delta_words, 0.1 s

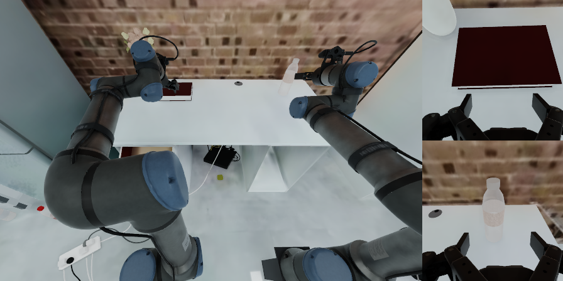R 465 356 727, 0 46 89, 100 0 0, 88. L -238 447 735, -1 83 55, 100 1 1, 87. Camera 529, 0 76 65, 100 0 0

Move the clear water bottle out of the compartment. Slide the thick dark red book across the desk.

R right 1 up 7 away 26 tipaway 2 L right 11 down 5 away 76 tipaway 1
